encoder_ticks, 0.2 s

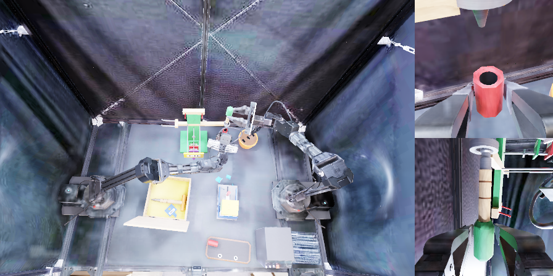R joints -66 -4 30 103 53 60, 327 -130 305, 23 97 -10, -97 23 -3, 28. L joints 13 56 -37 83 64 -103, 326 -125 124, 95 -19 -24, -20 -98 -2, 23. Camera -228 18 1229, 42 -4 -91, 1 -100 5
1300,2000,2392,3220,2649,2733,28,2197,2686,1622,2987,2774,878,23

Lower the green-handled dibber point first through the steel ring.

1300,2000,2392,3220,2650,2733,0,2199,2685,1620,2985,2774,881,0
